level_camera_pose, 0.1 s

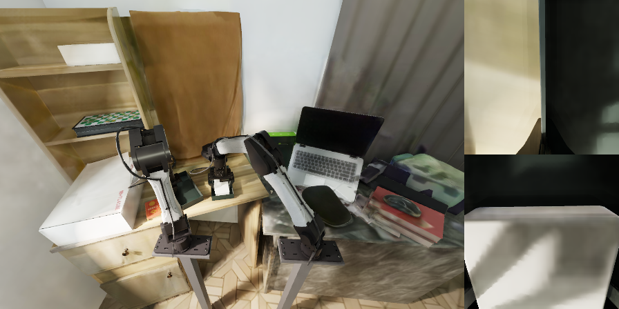R -73 636 628, -1 100 1, 99 1 13, 79. L -308 635 584, 1 100 -1, 84 0 55, 2. Camera 652, -2 57 82, 100 3 0
R482659407499600501599501513079 L423659396501600499584500555002

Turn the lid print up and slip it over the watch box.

R482650407500600500599500513079 L422647397499600501585500553000
